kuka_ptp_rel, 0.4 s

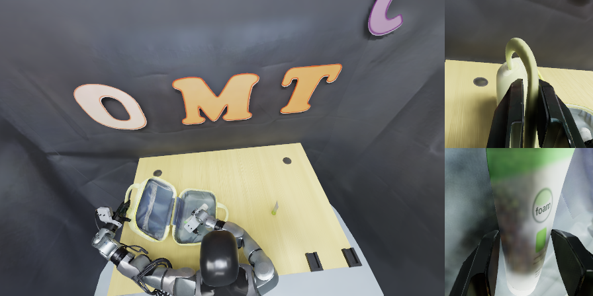R joints -89 12 66 55 -26 16 52, 329 145 50, 35 31 -88, 63 62 47, 41. L joints -48 83 21 59 -42 34 -71, 322 423 298, 95 -30 -7, -27 -93 25, 9. Camera -62 -11 1094, 64 -1 -77, -6 -100 -3

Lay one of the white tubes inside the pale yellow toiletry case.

R: PTP_REL {A1 0.23, A2 0.73, A3 0.10, A4 0.91, A5 -0.25, A6 0.07, A7 -0.87}
R: GRIP(54.1)
L: PTP_REL {A1 0.00, A2 0.00, A3 -0.01, A4 0.00, A5 0.00, A6 -0.08, A7 0.03}
L: GRIP(2.7)
